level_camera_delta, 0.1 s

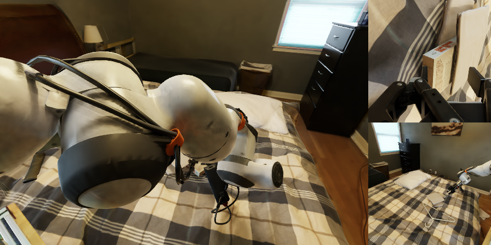R 111 600 545, -46 64 61, -38 -76 52, 56. Camera 695, 2 55 84, 100 -3 0

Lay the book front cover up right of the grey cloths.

R506515504501500501499
